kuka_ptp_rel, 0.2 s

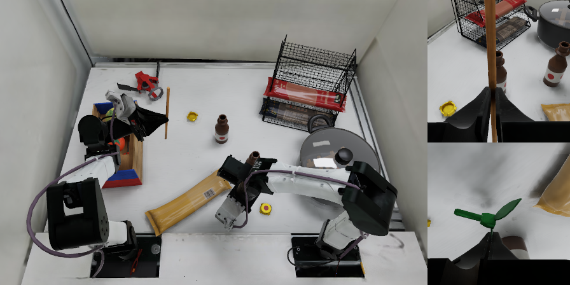R joints 61 91 56 -45 0 -83, 173 -63 43, 7 14 -99, 58 80 15, 0. L joints 9 79 35 64 75 -18, 325 189 245, 40 -91 9, -92 -40 0, 6. Camera -155 46 951, 49 -1 -87, 0 -100 1

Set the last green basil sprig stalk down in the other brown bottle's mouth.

R: PTP_REL {A1 -0.13, A2 0.55, A3 -0.90, A4 1.47, A5 -0.02, A6 -0.13}
R: GRIP(0.0)
L: GRIP(0.0)
